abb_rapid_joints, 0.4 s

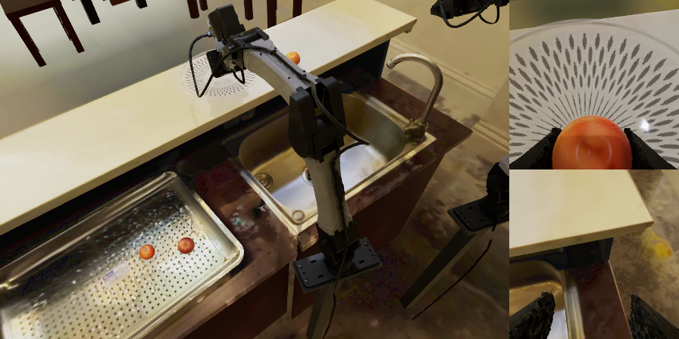R joints -7 92 106 -51 -7 -6, 446 -260 366, 81 3 -59, 4 -100 0, 51. L joints 14 114 115 -40 7 5, 545 351 284, 78 8 -63, 10 -100 0, 40. Camera -278 487 814, 62 -15 -77, -31 -95 -6
T_ROB_R: MoveAbsJ [-6.8,91.6,106.0,-50.7,-7.0,-5.6], vmax, fine, tool0;
T_ROB_R: g_MoveTo 51.4;
T_ROB_L: MoveAbsJ [14.4,114.0,115.5,-40.4,6.8,5.1], vmax, fine, tool0;
T_ROB_L: g_MoveTo 40.0;

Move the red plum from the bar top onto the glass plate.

T_ROB_R: g_MoveTo 51.2;
T_ROB_L: MoveAbsJ [14.3,114.1,115.3,-37.8,7.5,5.4], vmax, fine, tool0;
T_ROB_L: g_MoveTo 38.2;
